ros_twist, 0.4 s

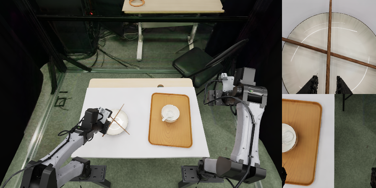R 273 -354 322, 48 2 -88, 0 -100 -2, 94. L 263 210 89, 56 -31 -77, -48 -88 0, 23. Camera -142 -13 979, 56 3 -83, 1 -100 -3

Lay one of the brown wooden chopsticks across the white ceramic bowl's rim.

right_twist: {linear: {x: 0.000, y: 0.000, z: 0.000}, angular: {x: 0.00, y: 0.00, z: 0.00}}
right_gripper: {position: 0.094}
left_twist: {linear: {x: 0.009, y: -0.007, z: -0.051}, angular: {x: 0.00, y: 0.00, z: 0.00}}
left_gripper: {position: 0.022}
